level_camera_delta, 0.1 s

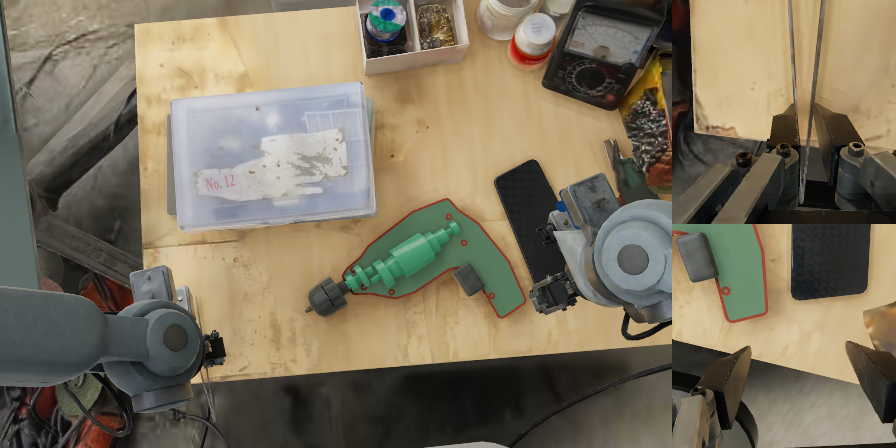R 277 1058 124, 0 100 0, 92 0 39, 65. L -178 1155 46, 0 100 1, 97 0 24, 12. Camera 1168, 0 98 19, 100 0 0

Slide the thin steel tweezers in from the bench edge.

R500500500500500500501 L501498500500502500488
